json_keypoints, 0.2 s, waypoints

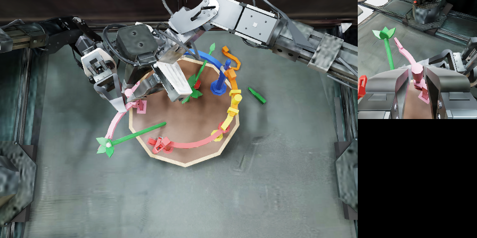R 163 104 217, -43 71 -56, 87 50 -3, 13. L 148 129 158, -84 -55 1, -1 0 -100, 9. Camera 2 5 718, 22 1 -98, -1 -100 -1
{"right": {"points": [214.0, 19.2, 284.5, 148.5, 96.3, 217.8, 177.4, 112.7, 216.7]}, "left": {"points": [248.3, 195.2, 157.0, 147.8, 129.5, 143.5, 148.1, 129.4, 172.7]}}

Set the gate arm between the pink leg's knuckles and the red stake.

{"right": {"points": [215.0, 18.3, 272.7, 155.1, 97.6, 204.7, 172.5, 107.6, 204.0]}, "left": {"points": [248.5, 195.3, 157.1, 148.0, 129.6, 148.2, 148.2, 129.5, 168.2]}}
